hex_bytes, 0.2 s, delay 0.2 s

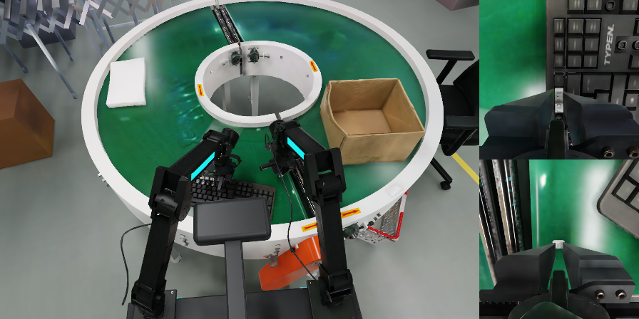R 131 940 583, 0 100 -1, -95 0 -31, 10. L -65 926 547, 10 99 3, -19 5 -98, 9. Camera 961, -2 82 57, 100 3 0

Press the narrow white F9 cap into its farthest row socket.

7FB7FF801800800800E537FE803811800800800FFF
